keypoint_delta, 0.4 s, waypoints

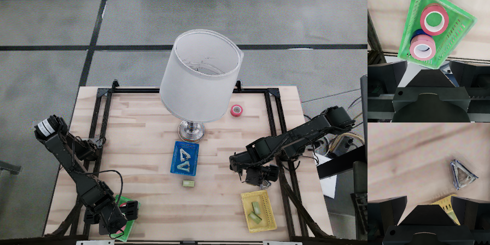R 278 973 200, 5 97 -26, 95 -13 -30, 68. L -268 938 26, 3 94 -33, 100 1 10, 78. Camera 1052, -1 91 42, 100 1 0

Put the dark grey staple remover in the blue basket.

R556527505519482431517496516 L500500500504500501496500499
